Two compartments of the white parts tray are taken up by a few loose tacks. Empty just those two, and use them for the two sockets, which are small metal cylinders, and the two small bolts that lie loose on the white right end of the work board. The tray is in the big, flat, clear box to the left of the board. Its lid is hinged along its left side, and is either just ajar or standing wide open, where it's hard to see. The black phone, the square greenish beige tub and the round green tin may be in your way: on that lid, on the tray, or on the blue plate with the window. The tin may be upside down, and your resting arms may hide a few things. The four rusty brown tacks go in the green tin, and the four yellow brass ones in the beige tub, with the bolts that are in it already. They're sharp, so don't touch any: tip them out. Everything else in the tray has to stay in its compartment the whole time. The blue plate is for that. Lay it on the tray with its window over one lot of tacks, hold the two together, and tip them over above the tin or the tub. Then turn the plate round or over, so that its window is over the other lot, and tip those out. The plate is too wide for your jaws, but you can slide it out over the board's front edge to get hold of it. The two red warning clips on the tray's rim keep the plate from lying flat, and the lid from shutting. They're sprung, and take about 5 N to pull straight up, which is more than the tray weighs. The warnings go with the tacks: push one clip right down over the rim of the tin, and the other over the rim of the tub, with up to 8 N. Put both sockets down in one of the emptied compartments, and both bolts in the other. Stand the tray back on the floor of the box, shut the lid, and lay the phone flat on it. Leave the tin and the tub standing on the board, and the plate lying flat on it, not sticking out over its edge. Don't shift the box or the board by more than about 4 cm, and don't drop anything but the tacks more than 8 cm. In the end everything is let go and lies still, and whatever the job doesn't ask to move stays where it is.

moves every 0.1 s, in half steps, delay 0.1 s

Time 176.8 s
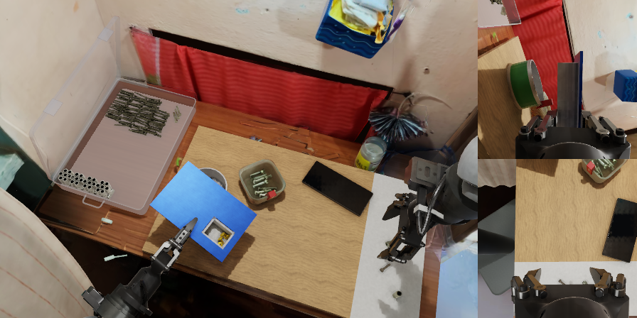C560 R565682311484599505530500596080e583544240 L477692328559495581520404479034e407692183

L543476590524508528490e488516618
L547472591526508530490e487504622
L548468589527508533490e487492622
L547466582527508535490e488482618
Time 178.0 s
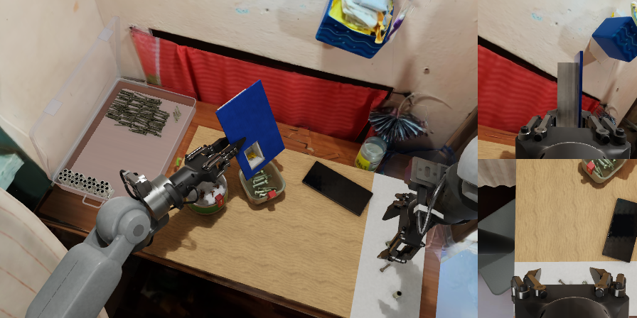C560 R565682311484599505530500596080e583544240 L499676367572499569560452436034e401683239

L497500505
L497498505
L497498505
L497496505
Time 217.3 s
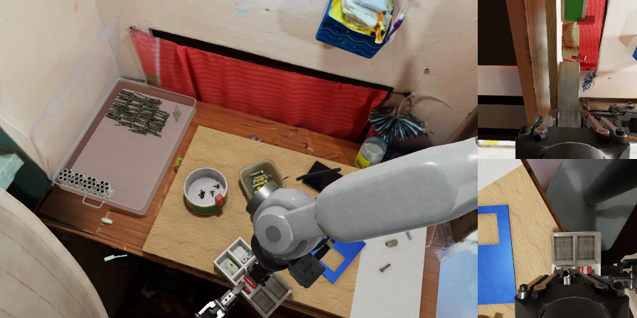C560 R512709301496600503428499430011e584572298 L501713298571500571500400500030e382665209

R523520481495498493490e483506511
R528530474494498492490e480508514
R521520478495498495490
R528530474494498492490e480510514
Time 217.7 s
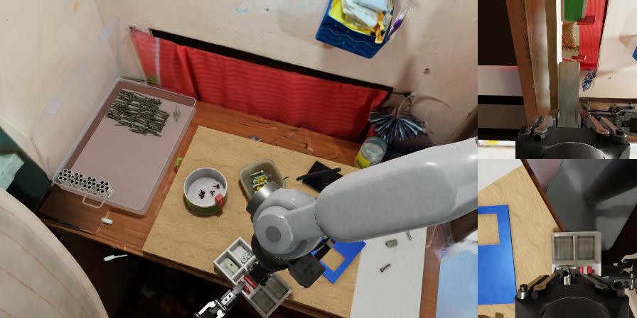C560 R512709301496600503428499430011e584571298 L501713298571500571500400500030e382665209

R521520478495498495490e484504509
R528530474494498492490e481508512
R521520478495500493490
R528530474494500492490e480510514
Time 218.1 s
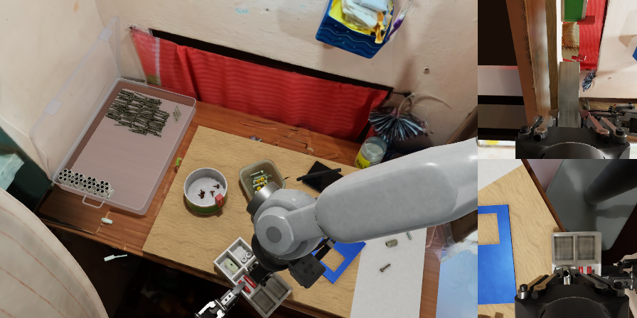C560 R512709301496600503428500430011e584572298 L501713298571500571500400500030e382665209

R521520478493498494490
R529530472492498492490e482510515
R521520478495500495490e484504509
R529530472494498492490e481508512
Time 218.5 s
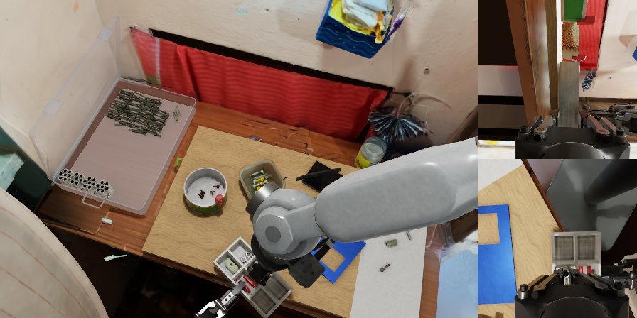C560 R512709301496600503428500430011e584572298 L501713298571500571500400500030e382665209

R521520478495498495490
R529530472494498492490e482508515
R521520478493498494490e484504509
R529530472494498492490e481508512
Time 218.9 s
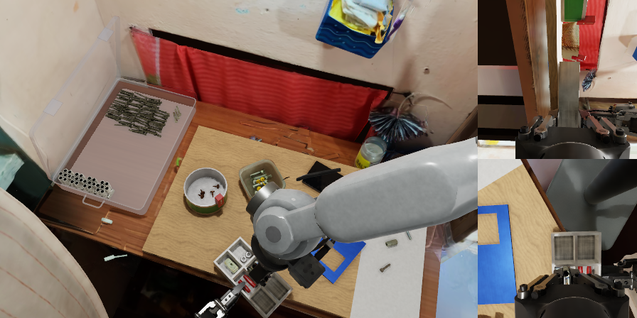C560 R512709301496600503428499430011e584572298 L501713298571500571500400500030e382665209

R523520481495500493490
R531532470494498492490e480508514
R521520478495498495490
R527524473494498492490e483506511
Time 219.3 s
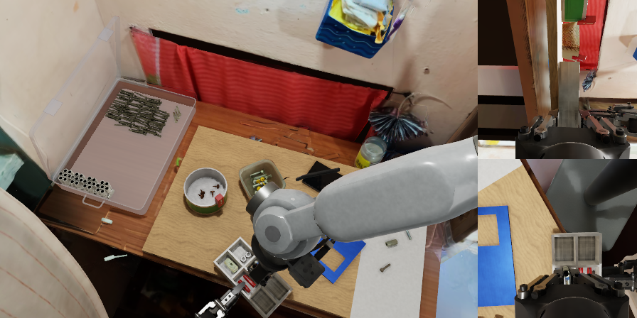C560 R512709301497600503428499430011e583572298 L501713298571500571500400500030e382665209

R524520477495498495490e484502507
R531530470494498492490e481506512
R524520477494498492490
R531530470492498492490e483508513
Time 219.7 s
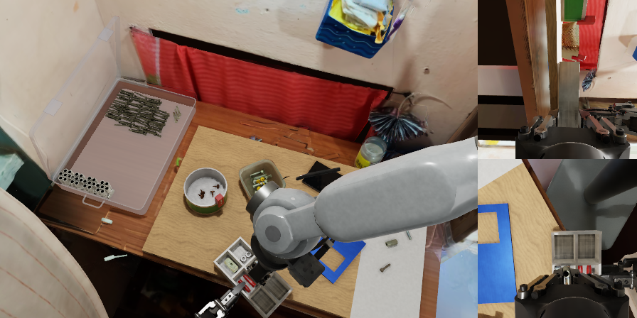C560 R512709301496600503428499430011e584572298 L501713298571500571500400500030e382665209

R524520477495500495490
R534532469494498492490e483508513
R524520477495498493490e484504509
R534532469494498492490e481508512
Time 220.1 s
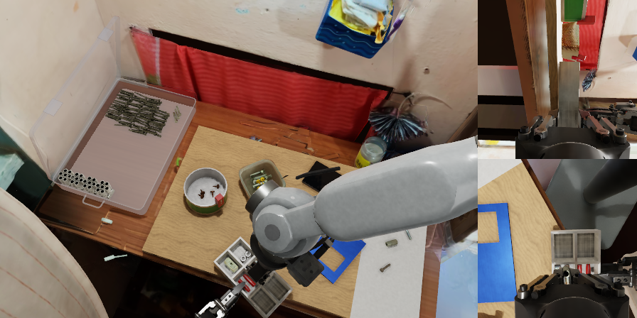C560 R512709301496600503428499430011e584572298 L501713298571500571500400500030e382665209

R524520477495498495490
R528528474494498492490e485508511
R523520479493498494490e486504507
R531528472492498492490e483508511
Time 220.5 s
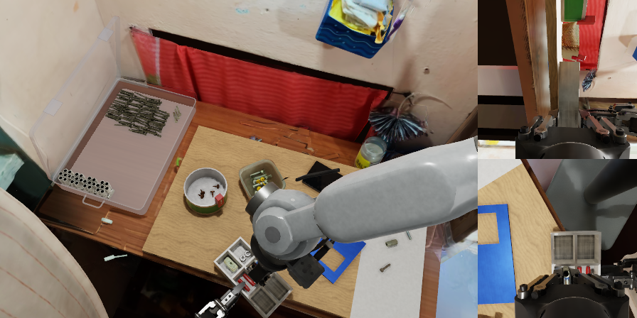C560 R512709301496600503428499430011e583572298 L501713298571500571500400500030e382665209

R523518479495500493490
R533528473494500492490e483508513
R523520479495498495490
R533530471492498492490e483508513
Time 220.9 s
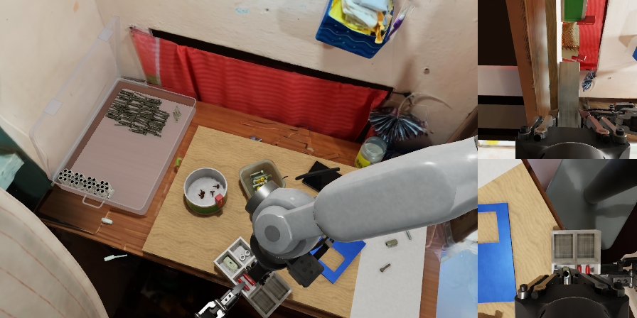C560 R512709301496600503428499430011e583572298 L501713298571500571500400500030e382665210

R524520477493500494490e486504509
R533528471492498492490e483506511
R523518479495498493490
R533528471494498490490e483508513
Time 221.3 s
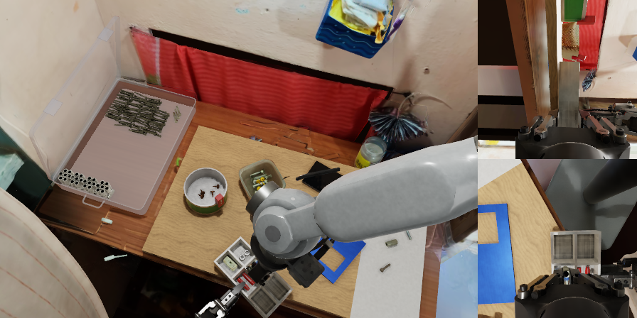C560 R512709301496600503428499430011e583572298 L501713298571500571500400500030e382665210

R523520479495498495490
R528524476494498492490e485506511
R525518479495500493490e486504507
R533528473494498492490e483506511
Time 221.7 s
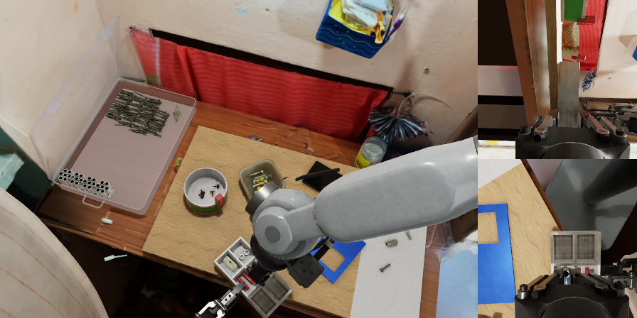C560 R512709301496600503428499430011e583572298 L501713298571500571500400500030e382665210

R524518477493498494490
R533528473494498492490e485508511
R523520479495500495490e484502507
R528524476495500493490e482504508
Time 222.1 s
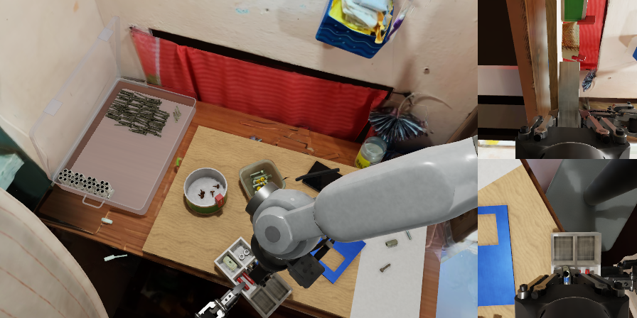C560 R512709300496600503428499430011e584572299 L501713298571500571500400500030e382665210

R525518479495498493490
R535530471494498490490e481506510
R525520479495498493490
R532526474494498492490e482504508
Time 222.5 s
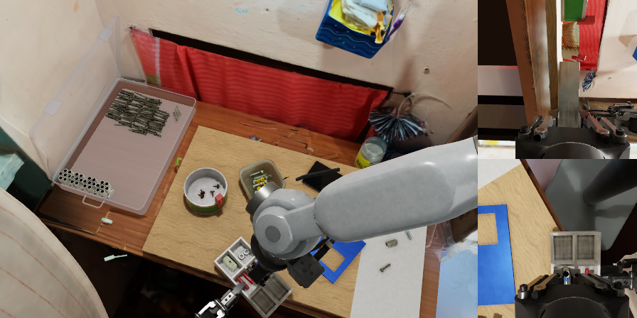C560 R512709301496600503428499430011e584572299 L501713298571500571500400500030e382665210

R523518479495498495490
R533528473494498492490e482504508
R525518479495500493490e483500504
R533528471494498492490e480502508
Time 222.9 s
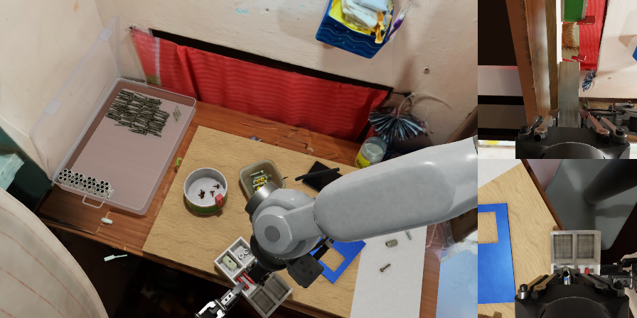C560 R512709301496600503428499430011e584572299 L501713298571500571500400500030e382665210

R524518477495498495490
R531514472494498492490e500502502
R523494479493498494490
R521480480495498495490
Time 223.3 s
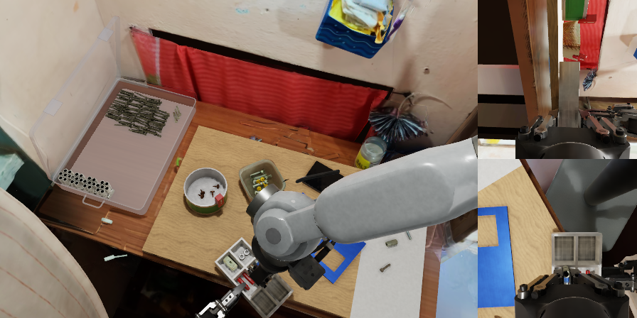C560 R513709299497600502429499430011e584572298 L502713297571500570500400500030e382665210

R510472492 L497500503
R502478502 L500504498
R500492502 L500504498
L500504498
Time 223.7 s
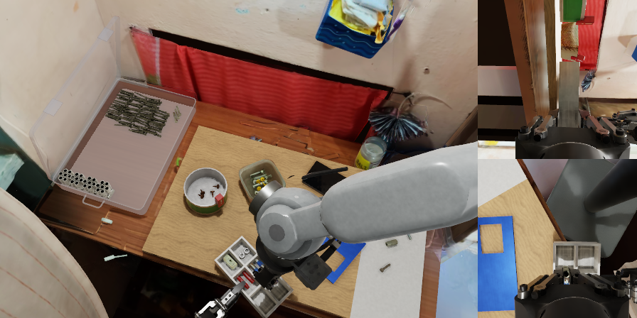C560 R515706298499600500429500430011e585570296 L501712298571499571499400500030e382665210

L500504498
L500504498
L500504498
hold
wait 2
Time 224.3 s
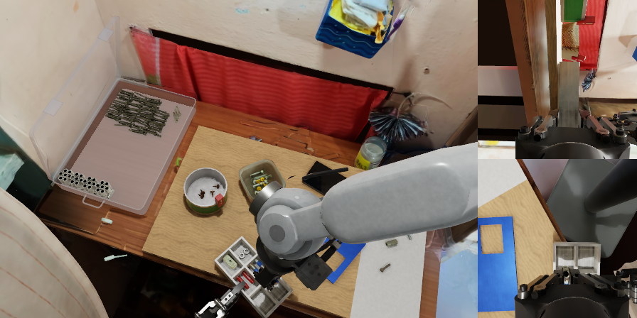C560 R515706298499600500429500430011e585570296 L501713298571500571500400500030e382665210

hold
R500504498500504500490
R501510496498508500490
R505510495498506498490
R505512497
R502514498
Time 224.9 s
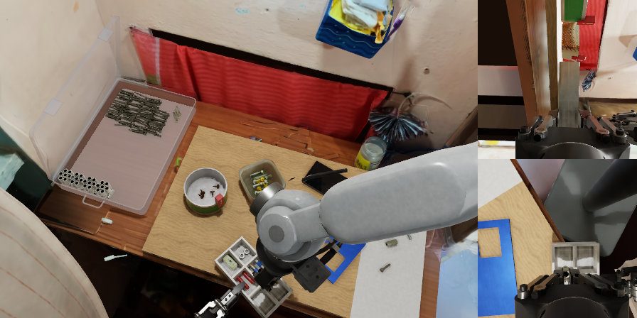C560 R515707297499600500426499432011e585570296 L501713298571500571500400500030e382665210

R504516499
R504518499
R502518498
R503514497
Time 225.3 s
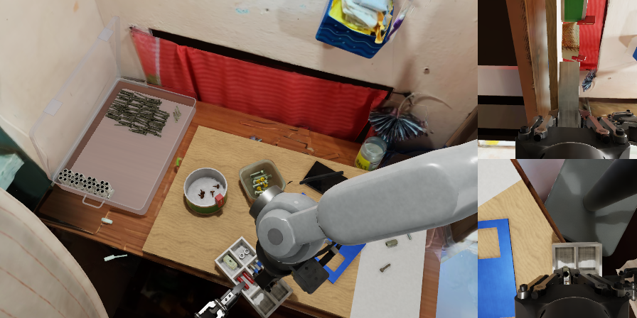C560 R515709297499600500426500433011e584571298 L501713298571500571500400500030e382665210

R500514498
R500516498
R502512498
R502512498
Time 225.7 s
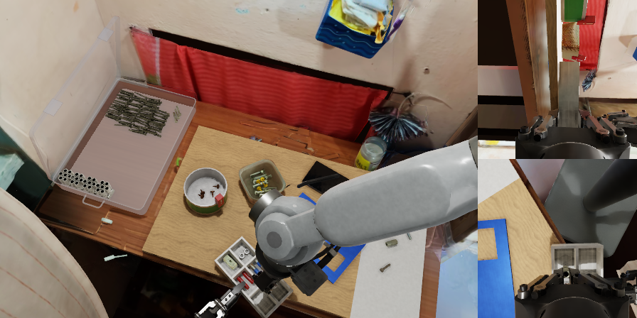C560 R515712297500600500426500433011e582572299 L501713298571500571500400500030e382665210

R502514500
R502514498
R500512498e487498501
R500508500e488494499
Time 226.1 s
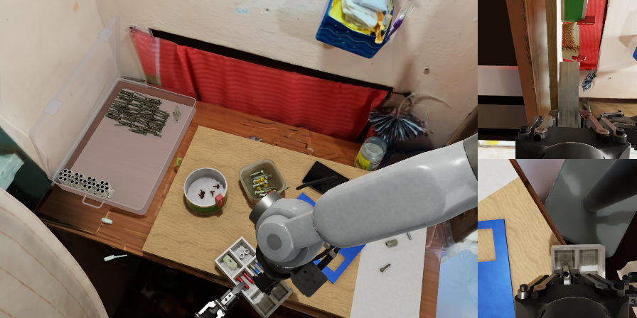C560 R515714297499600500426500433011e582573300 L501713298571500571500400500030e382665210

R503504503
R501500504
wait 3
R500500502500500500514
R500498502500500500507
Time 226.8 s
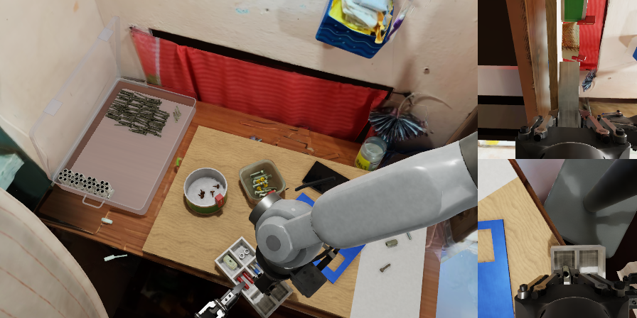C560 R516714297500600500426500432011e581573300 L501713298571500571500400500030e382665210

R500498500500500500505
R500498500
R500464500
R500428498
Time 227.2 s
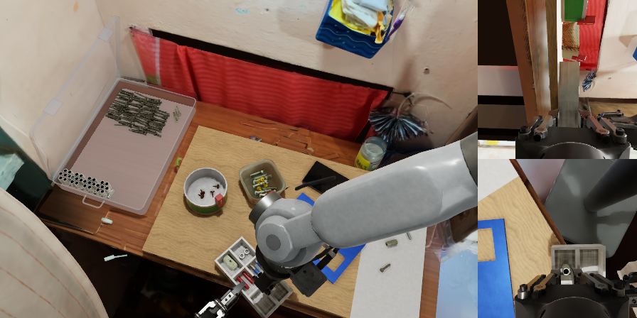C560 R516713297500600499426500432018e581572298 L501713298571500571500400500030e382665210

R494408507
R494406507
R494442509
R493478511
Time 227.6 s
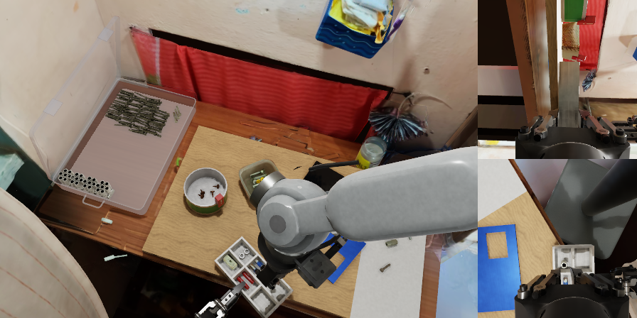C560 R516697296500600499426500432018e587564289 L501713298571500571500400500030e382665210

hold
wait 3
R502502498498504500500e500498498
R513508499494514499500e499496496
R529518500490528498500e498494491
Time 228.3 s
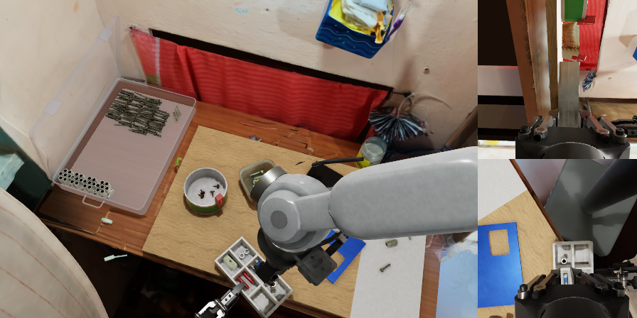C560 R516696297500600499425499434018e588563287 L501713298571500571500400500030e382665210

R543528501489542495500e496490489
R554532506487554495500e493488486
R565534512485562495500e492484482
R574534525487572493500e490482481
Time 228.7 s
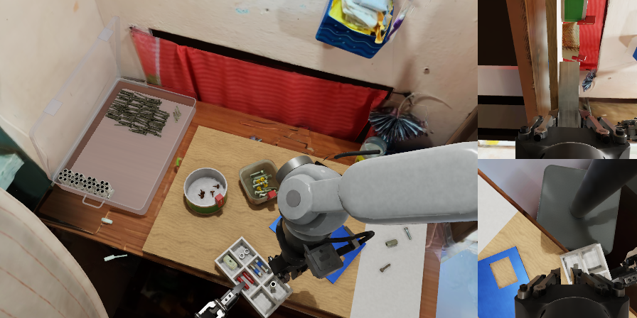C560 R524701297500599489407495462018e587561285 L501713298571500571500400500030e382665210

R582532535492580492500e488482479
R590530545496584491500e489482477
R603526554500588490500e489482475
R614520558504588491500e491482475
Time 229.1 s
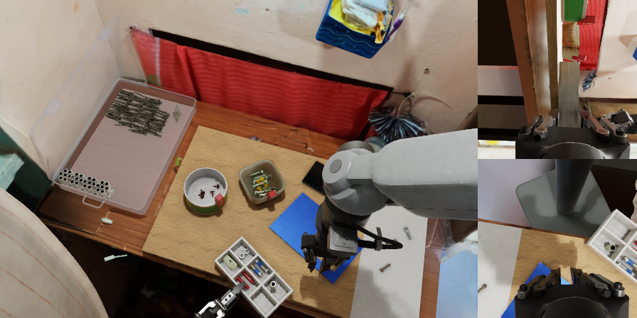C560 R540707304495599484402499521018e585558281 L501713298571500571500400500030e382665210

R624514559508584490500e492482474
R629506556509580488500e491484475
R627500547511572488500e490486479
R620496541513564489500e492488480
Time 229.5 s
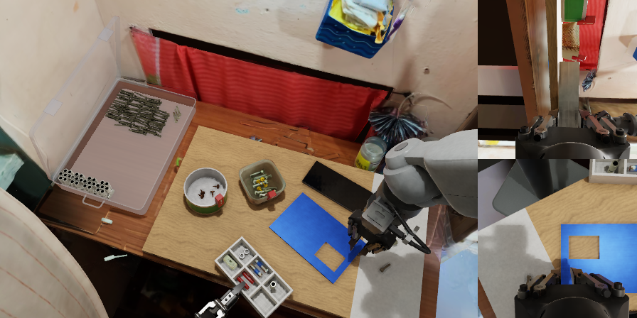C560 R564710315495600492431502572018e584555277 L501713298571500571500400500030e382665210

R606494528511554488500e493490484
R584494519508538492500e494494488
R551494509505522495500e495496493
R523496505503510497500e497498497
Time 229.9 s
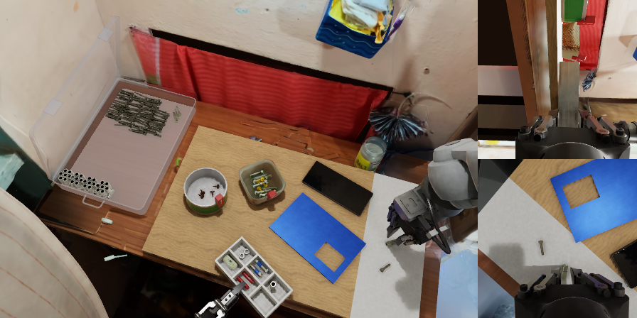C560 R582709320499600500459500591018e583553274 L501713298571500571500400500030e382665210

R505498503
hold
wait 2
R502512500500506500506
R502522500500510500506
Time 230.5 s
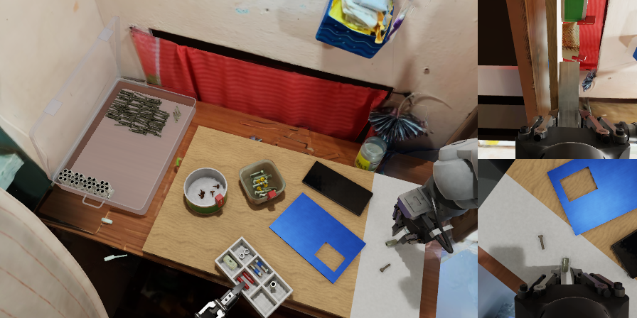C560 R584709320501600501462499593018e582553274 L501713298571500571500400500030e382665210

R500524498498510500505
R498516498
R498512500500504502500e519510508
R500514500500506502500e521510509
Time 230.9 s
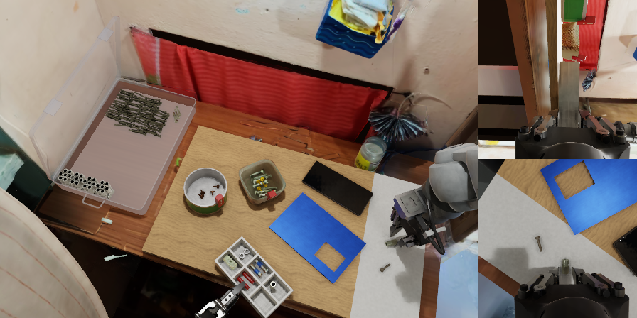C560 R584712320501600501468500595023e583555277 L501713298571500571500400500030e382665210

R498516500500506502500
R498516500500506500500
R498516500498508500500
R498512498
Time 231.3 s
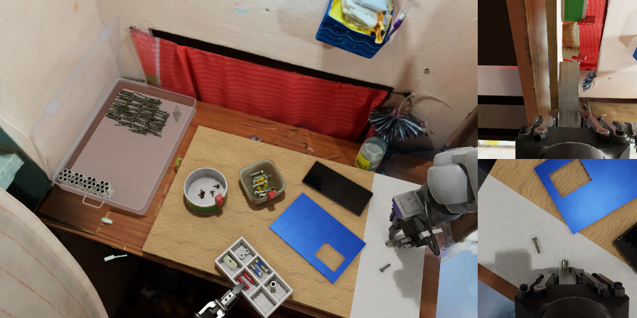C560 R584715321500600501472499596023e585556278 L501713298571500571500400500030e382665210

R500506498
hold
hold
hold
R500500500500500500477
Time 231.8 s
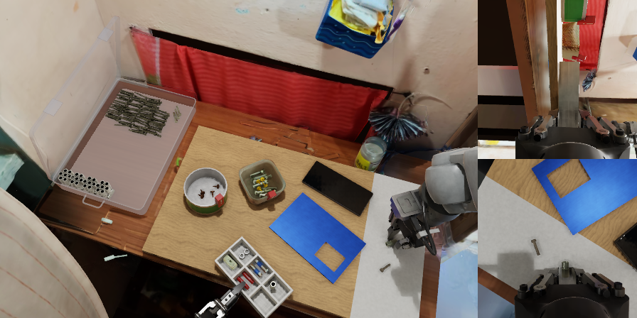C560 R584716320500600500474500596023e585557280 L501713298571500571500400500030e382665210

R500500500500500500477
R500500500500500500486
R500500500500500500490
R500500500500500500490
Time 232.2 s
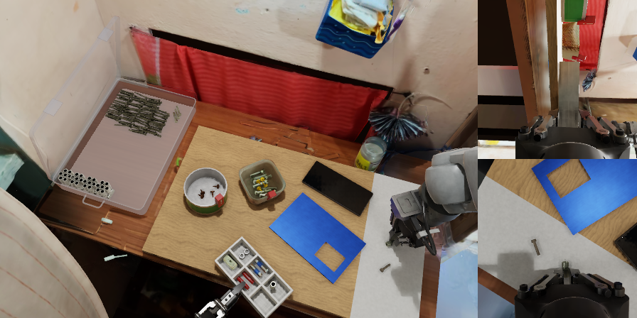C560 R584716320500600500474500596011e585557279 L501713298571500571500400500030e382665210

R500500500500500500490
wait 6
R500470500
R500438500
R501420506
R503420505
R503452505e509482453
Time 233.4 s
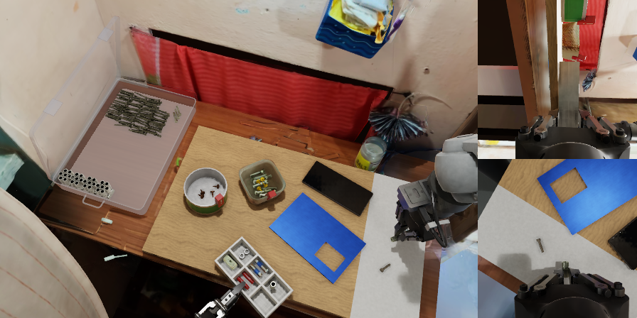C560 R583705320500600499473501596011e584552271 L501713298571500571500400500030e382665210

R503482507e513494478
hold
hold
hold
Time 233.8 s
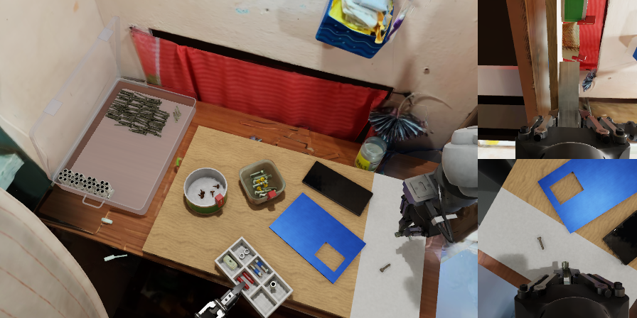C560 R584701320500600500474500597011e585550266 L501713298571500571500400500030e382665210

R490500500500498500490e498500500
R457504499500492502490e495500505
R413510493499484506490e491504514
R373516480496476509490e487506522
R350518464493470511490e483508529
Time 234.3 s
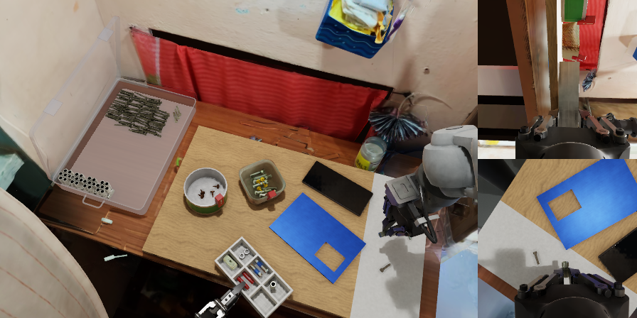C560 R572702320498600500467500594011e584551268 L501713298571500571500400500030e382665210

R338516445493468513490e481508531
R336514428493466513490e479510530
R347510415491466512490e478510532
R365506408491468512490e481512531
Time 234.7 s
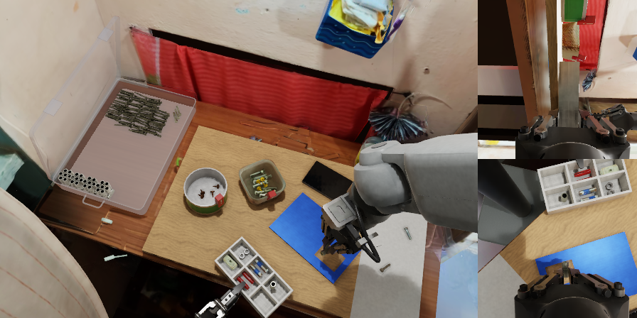C560 R540704310490599494447499585011e581553273 L501713298571500571500400500030e382665210

R391502412492472510490e484510525
R421500425492478506490e487508520
R453500453495488503490e491506514
R482502478e495502505
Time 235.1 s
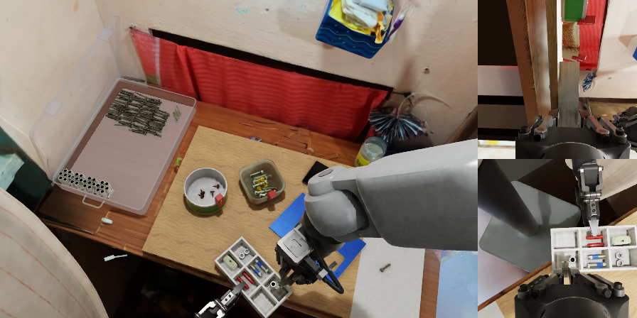C560 R520704295485598487434499575011e578554278 L501713298571500571500400500030e382665210

R498502491
R501502494
R501502494
R501502496
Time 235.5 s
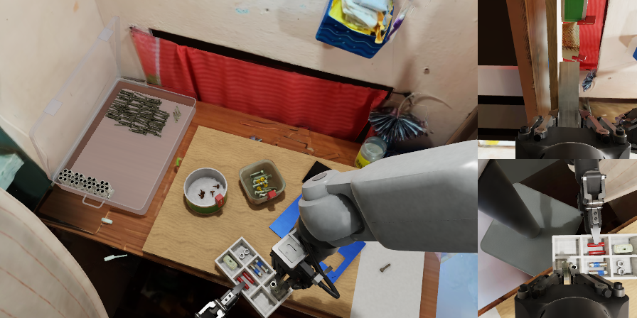C560 R519704294485598487433500574011e578555278 L501713298571500571500400500030e382665210

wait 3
R499508496
R499512494
R502512492e516514520
R503512497e521518523
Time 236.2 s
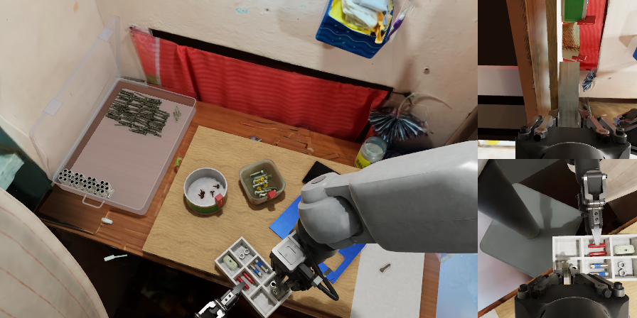C560 R519705293485598487433500574011e577555280 L501713298571500571500400500030e382665210

R497514495
R499512496
R500512498
R500514500e510514519
